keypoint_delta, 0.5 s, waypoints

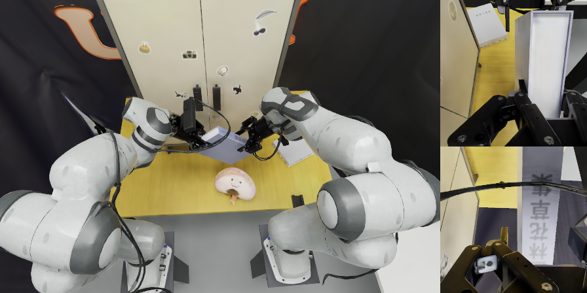R 67 900 523, -70 71 -6, 8 0 -100, 72. L -51 873 514, 71 70 5, 7 0 -100, 35. Camera 1313, -1 87 49, 100 1 0

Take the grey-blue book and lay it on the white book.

R499501500505500430494500571 L500500500498500535503500464
